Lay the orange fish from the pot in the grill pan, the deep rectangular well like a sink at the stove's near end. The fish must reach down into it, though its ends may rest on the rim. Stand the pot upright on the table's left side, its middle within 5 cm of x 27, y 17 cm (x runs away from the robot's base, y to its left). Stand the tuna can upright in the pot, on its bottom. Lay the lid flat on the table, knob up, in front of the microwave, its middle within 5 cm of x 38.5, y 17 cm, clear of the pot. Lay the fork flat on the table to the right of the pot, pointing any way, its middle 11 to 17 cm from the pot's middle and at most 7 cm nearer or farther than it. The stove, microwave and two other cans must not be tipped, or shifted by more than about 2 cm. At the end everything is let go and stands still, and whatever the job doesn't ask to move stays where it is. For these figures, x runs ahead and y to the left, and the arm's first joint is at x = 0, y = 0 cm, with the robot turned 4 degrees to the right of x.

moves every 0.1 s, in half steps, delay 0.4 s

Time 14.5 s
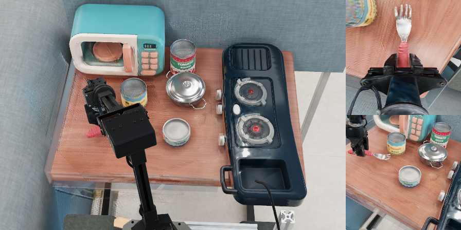C556 R471762419503600502535501406023

R541514499500486500490
R535520498497484501490
R530520498497486501490
R525520495497488501490
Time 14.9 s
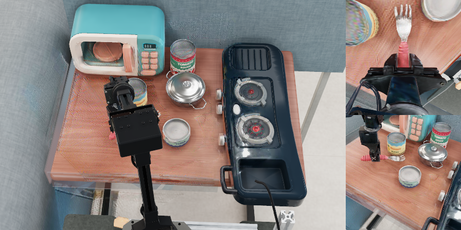C556 R481763421504600502551499414023

R514518494
R510520494497496501490
R507522495497490501490
R508526493496488500490
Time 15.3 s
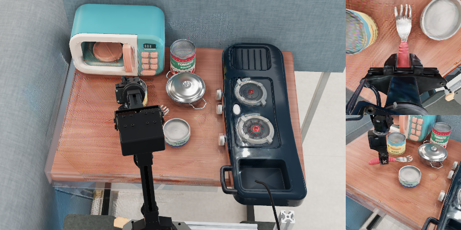C556 R487764423503600504562501421023

R508526493496490500490
R508524493497492501490
R506518492497496501514
R506514492496500500508
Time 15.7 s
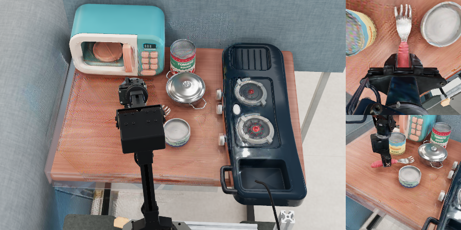C556 R488766423503600504566501425023

R504512493497500501505
R504510493
R504510493
R504510493
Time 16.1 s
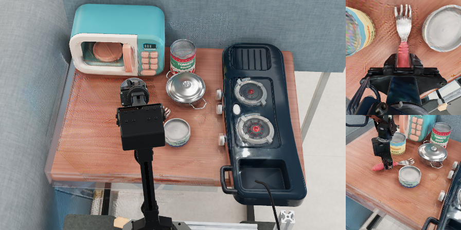C556 R488768424503600504570501429027

R503508495
R502504496
hold
hold
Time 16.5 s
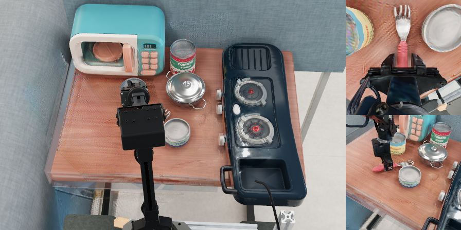C556 R489769423503600504570501429031

hold
R502474505500508500500
R503450508498516499500
R515436519501528498500
R524424540507536499500
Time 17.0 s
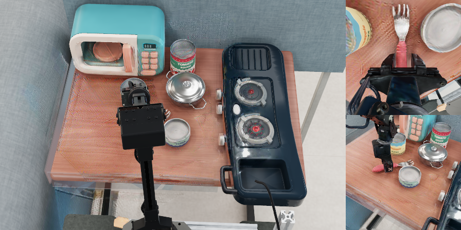C556 R489769423502600503570501429031

R540440548507538499500
R551458554505538498500
R540476539503526499500
R542486540500526500500
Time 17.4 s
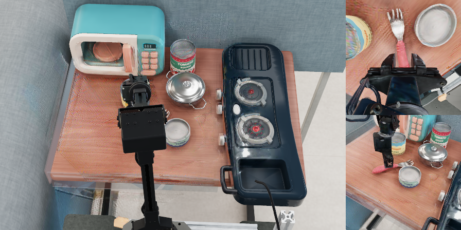C556 R491763423503600499561498420031

R547486548498532499500
R541490542501528498500
R541496538500528500500
R544494541500530500500
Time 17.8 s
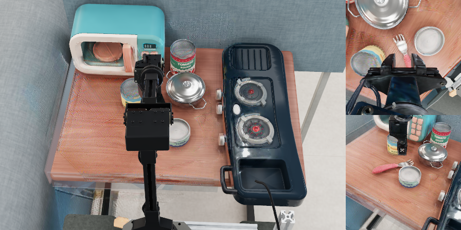C556 R499754432504600502541500409031

R539496538500526500500
R533498531500526500500
R527500526500524500500
R522498523500522500500
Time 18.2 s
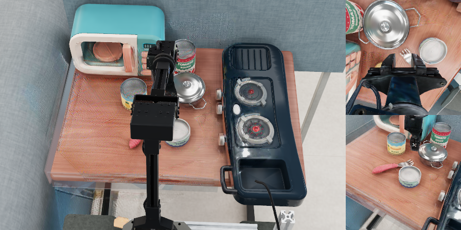C556 R506753438504600502525501403031

R518498518500518500500
R511498513500512500500
R509500509500514500500
R508502511500516500500
